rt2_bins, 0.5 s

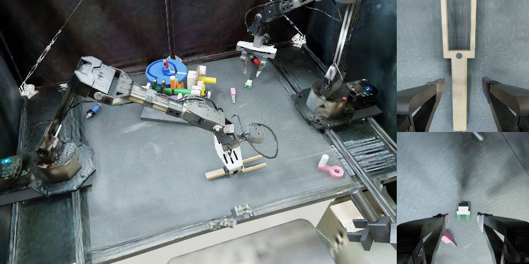R 240 -276 47, -19 16 -97, -63 -77 -1, 42. L -166 -39 36, -3 -26 -97, -100 5 1, 46. Camera -712 228 864, 64 -19 -74, -29 -96 0

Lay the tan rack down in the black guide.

0 128 128 128 128 128 128 78 128 128 128 128 128 128 61
